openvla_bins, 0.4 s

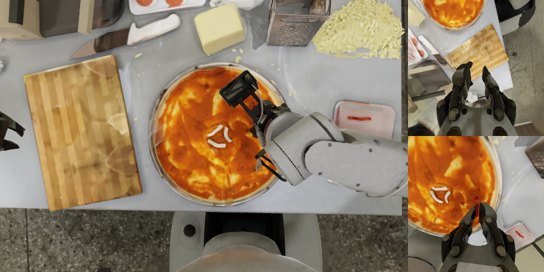R 128 -48 750, -11 -28 96, 78 -62 -9, 7. L -333 1 593, 51 14 85, -34 94 5, 20. Camera 833, -11 1 -99

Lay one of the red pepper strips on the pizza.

83 120 133 129 127 144 0 128 128 128 128 128 128 44
